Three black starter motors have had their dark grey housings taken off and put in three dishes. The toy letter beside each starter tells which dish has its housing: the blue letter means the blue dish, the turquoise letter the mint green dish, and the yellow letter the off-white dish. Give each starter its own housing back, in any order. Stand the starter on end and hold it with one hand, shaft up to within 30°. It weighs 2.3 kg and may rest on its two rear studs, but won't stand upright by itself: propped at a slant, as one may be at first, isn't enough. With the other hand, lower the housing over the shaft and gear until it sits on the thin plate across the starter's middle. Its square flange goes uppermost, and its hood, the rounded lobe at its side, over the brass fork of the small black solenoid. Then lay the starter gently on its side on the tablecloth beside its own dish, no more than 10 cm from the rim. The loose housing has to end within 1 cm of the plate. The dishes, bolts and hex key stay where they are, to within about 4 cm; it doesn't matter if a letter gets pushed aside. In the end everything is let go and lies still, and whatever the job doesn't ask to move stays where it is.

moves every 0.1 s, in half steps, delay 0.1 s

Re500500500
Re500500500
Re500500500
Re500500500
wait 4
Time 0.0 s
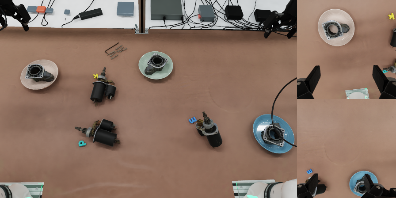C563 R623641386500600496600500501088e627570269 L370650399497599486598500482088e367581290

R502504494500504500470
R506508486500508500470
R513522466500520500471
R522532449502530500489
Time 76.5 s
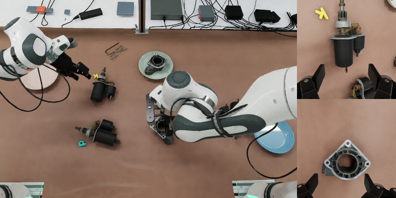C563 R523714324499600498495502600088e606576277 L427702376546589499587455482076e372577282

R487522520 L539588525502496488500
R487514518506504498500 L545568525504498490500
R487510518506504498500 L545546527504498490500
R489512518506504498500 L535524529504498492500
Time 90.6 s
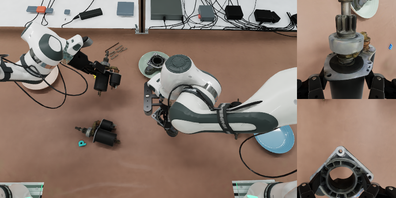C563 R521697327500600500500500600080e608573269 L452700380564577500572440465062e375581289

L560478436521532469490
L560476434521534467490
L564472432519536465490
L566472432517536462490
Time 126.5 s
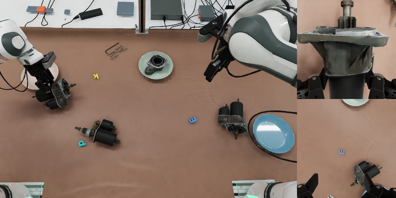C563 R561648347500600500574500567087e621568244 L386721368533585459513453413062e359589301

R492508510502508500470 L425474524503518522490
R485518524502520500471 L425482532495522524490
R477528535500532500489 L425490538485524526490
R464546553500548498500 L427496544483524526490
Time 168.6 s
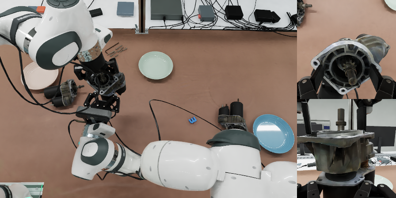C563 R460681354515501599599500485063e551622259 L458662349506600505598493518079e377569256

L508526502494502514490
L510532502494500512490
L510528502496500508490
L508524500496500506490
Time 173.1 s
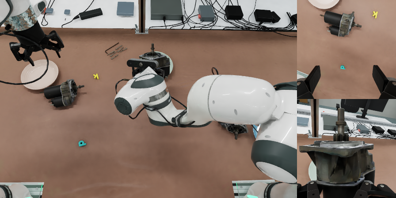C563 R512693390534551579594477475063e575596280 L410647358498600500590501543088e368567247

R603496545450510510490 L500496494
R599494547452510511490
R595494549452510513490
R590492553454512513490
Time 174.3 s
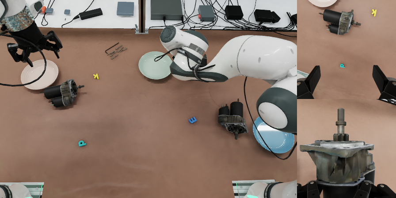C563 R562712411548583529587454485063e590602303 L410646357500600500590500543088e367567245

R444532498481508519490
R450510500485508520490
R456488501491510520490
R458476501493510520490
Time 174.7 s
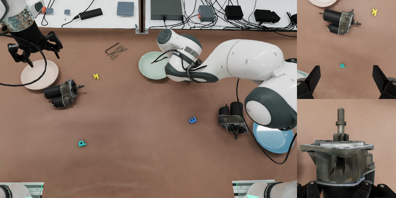C563 R560723411548585522587453489063e588610308 L410647357500600500590500543088e368567245

R460470497495510520490 L502496502
R460470495495510520490 L502496502
R458472491495510520490
R460474491495510520490
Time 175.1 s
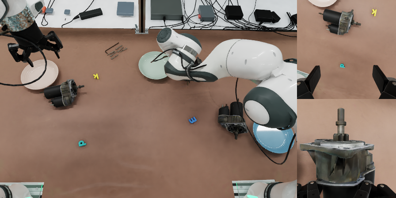C563 R559722412548585522588453490063e588611308 L410646357500600500590500543088e368567245

R460476489495510520490
R460476491495510520490
R460476491495510520490
R460476491495510520490
R460482489491510520490
R458490487489510522490
R457504483483512522490
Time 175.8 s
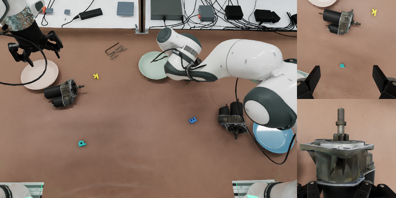C563 R559722412548585522588453490063e588611308 L410646357500600500590500543088e368567246

R455516483479512521490
R454520489479512521490
R452520499483512522490
R452514509487512522490
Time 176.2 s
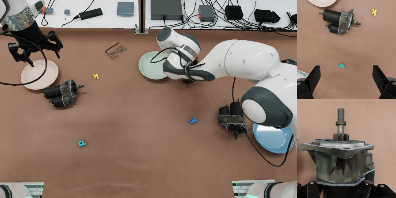C563 R559727409548586515588452493063e588614310 L410646357500600500590500543088e368567246

R454508513489512522490
R456504515489512522490
R456502515489512522490
R456508513491512520490
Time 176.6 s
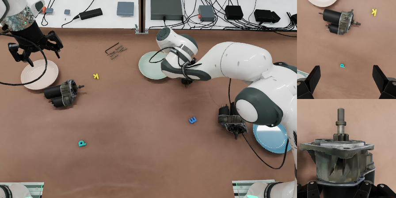C563 R559731412548587512588452494063e587621313 L410646357500600500590500543088e368567246

R456518511491512522490
R456532509493512522490
R456546509493512522490
R458552507493512522490
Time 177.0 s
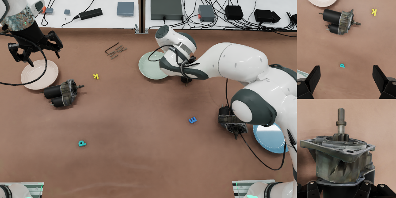C563 R559732415549587511587451495063e587625315 L410646357500600500590500543088e368567246

R456558507495512524490
R456558503495512524490
R456556499495512526490
R456556497495512526518
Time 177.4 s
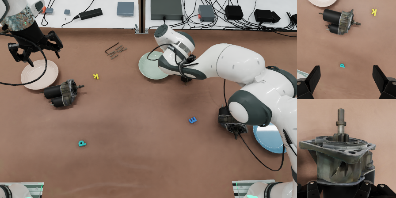C563 R559732416550586510587450495063e586628315 L410646357500600500590500543088e368567246

R456556495495512526518
R456556493495512526518
R458558493495512526513
R460566489495510526500
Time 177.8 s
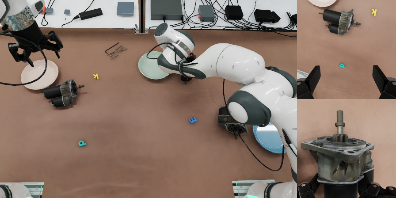C563 R558731418549586511587451494081e586629316 L410646357500600500590500543088e368567246

R465574481493510524500
R467578475491510524500
R469574475491510522500
R469574475491510522500
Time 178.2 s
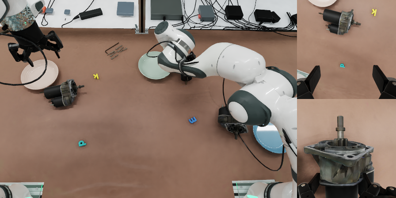C563 R557730419548587512588453494081e586629316 L410646357500600500590500543088e368567246

R469574475491510522500
R469574475491510522500
R469574475491510520500
R469574475491510520500
R465564475491510520500
R461552473491510520500
R451524473491510520500
R443494470491510520500
R433462468491508520500
R431436468491508518500
R435418466492508516500
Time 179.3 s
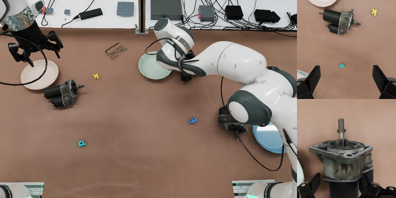C563 R554726419546588511589455493081e586629315 L410646357500600500590500543088e368567246

R445408464492506514500
R457420465492506512500
R467434467492506512500
R475462467490506512500
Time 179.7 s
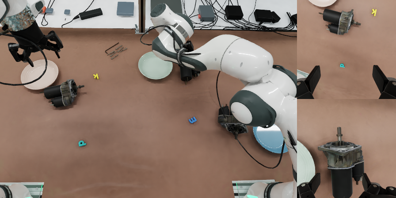C563 R549709418545589511589456492081e585625313 L410646357500600500590500543088e368567246

R477484469490506512500
R477508471490504512500
R475520471492504512500
R475526471492504512500
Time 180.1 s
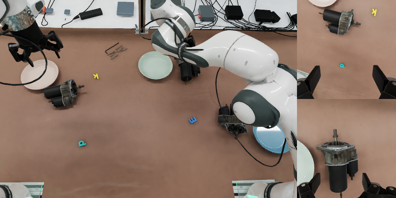C563 R549701418545589511589456492081e585622313 L410646357500600500590500543088e368567246

R475528471492504512500
R475528471492504512500
R475528471492504512500
R481524475492504510500
R488518484496504506500
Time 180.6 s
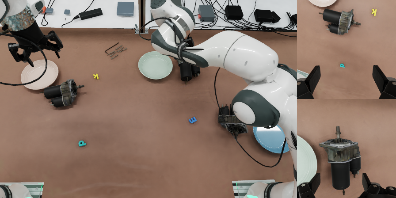C563 R547703416542590508590458492081e585622313 L410646357500600500590500543088e368567246

R494510492
R498506498
hold
hold
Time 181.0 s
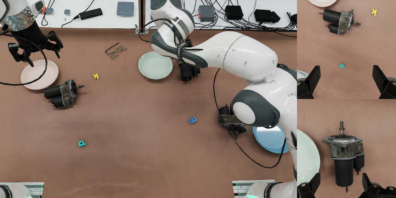C563 R546705414541591507591460493081e585622313 L410646357500600500590500543088e368567246

R502496502
R502496500
hold
hold
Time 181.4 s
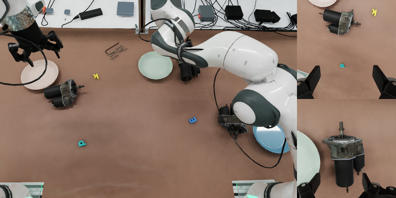C563 R546705415541591507591460491081e585622313 L410646357500600500590500543088e368567246

hold
hold
hold
hold
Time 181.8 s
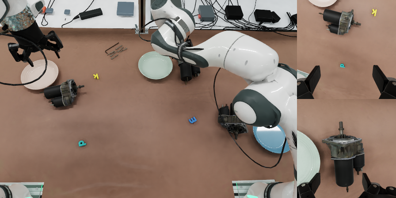C563 R546705414540591507591460491081e586622313 L410646357500600500590500543088e368567246

hold
hold
hold
hold
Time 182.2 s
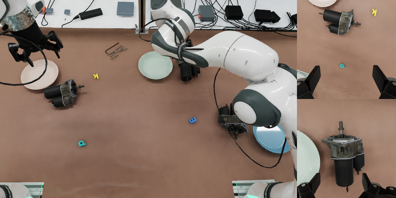C563 R546705414541591506591460491081e586622313 L410646357500600500590500543088e368567246

hold
hold
hold
hold
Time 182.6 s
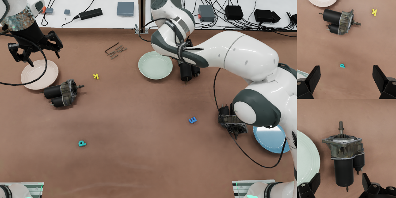C563 R546705414541591506591460491081e586622313 L410646357500600500590500543088e368567246

done
